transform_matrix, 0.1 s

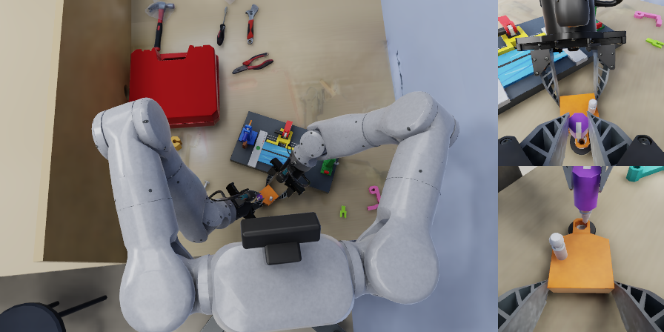R 250 -56 14, -36 53 -77, 84 55 -1, 52. L 221 -5 73, 34 -65 -68, -88 -47 1, 16. Camera 22 50 1057, 30 -3 -95, -10 -99 0
right matrix: -0.418 0.836 -0.356 0.250 0.643 0.549 0.534 -0.056 0.642 -0.006 -0.767 0.014; gripper: 0.052
left matrix: 0.324 -0.884 0.338 0.221 -0.598 -0.468 -0.651 -0.005 0.734 0.009 -0.679 0.073; gripper: 0.016

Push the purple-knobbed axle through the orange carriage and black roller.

right matrix: -0.418 0.836 -0.355 0.250 0.644 0.549 0.534 -0.056 0.641 -0.005 -0.768 0.014; gripper: 0.011
left matrix: 0.346 -0.871 0.348 0.217 -0.588 -0.491 -0.643 -0.006 0.731 0.017 -0.682 0.070; gripper: 0.000
